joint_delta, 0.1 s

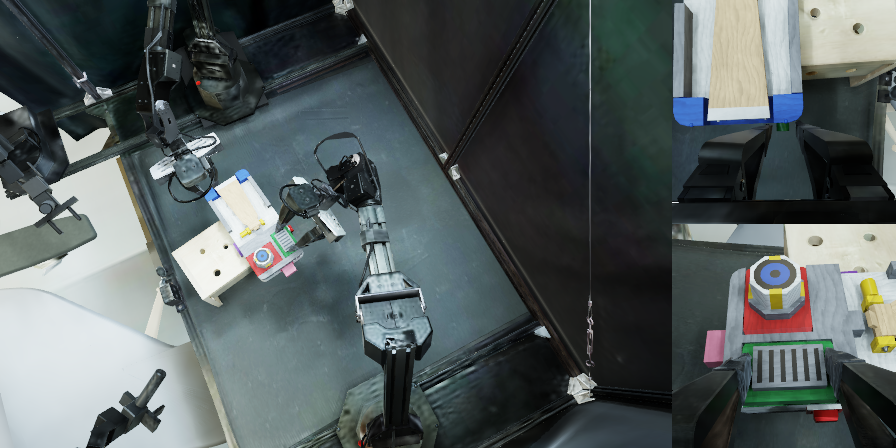R joints -20 30 -13 52 104 -119, -26 -37 174, -85 -15 -50, -16 99 -2, 43. L joints -33 -13 35 25 49 -55, -132 151 144, 6 -47 -88, -99 -12 0, 21. Camera -40 -298 1037, 13 27 -95, 90 -44 0

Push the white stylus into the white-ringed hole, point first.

R500500500500500500457 L496492504501505491499
